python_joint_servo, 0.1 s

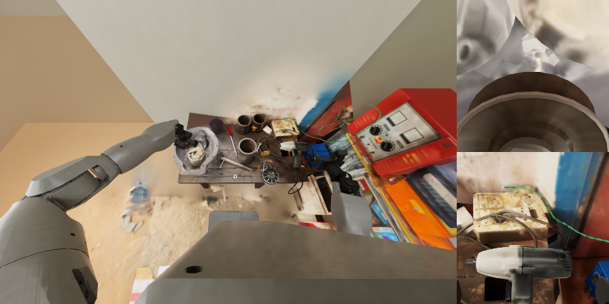R joints 27 -15 -23 109 -16 -17 15, 461 -462 281, 94 -2 -35, -2 -100 3, 89. L joints 46 51 -75 -77 -27 5 60, 596 351 157, 12 5 -99, -91 41 -9, 74. Torso joints -83. Base. Camera 159 61 924, 44 0 -90, 0 -100 0
right.servo_j([0.478, -0.255, -0.395, 1.905, -0.275, -0.299, 0.268])
right.gripper.move(0.089)
left.servo_j([0.801, 0.894, -1.304, -1.342, -0.469, 0.094, 1.041])
left.gripper.move(0.074)
torso.move(-0.083)
base.move(0.000, 0.000, 0.000)

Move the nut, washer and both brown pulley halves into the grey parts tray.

left.servo_j([0.795, 0.883, -1.308, -1.322, -0.472, 0.088, 1.029])
left.gripper.move(0.058)
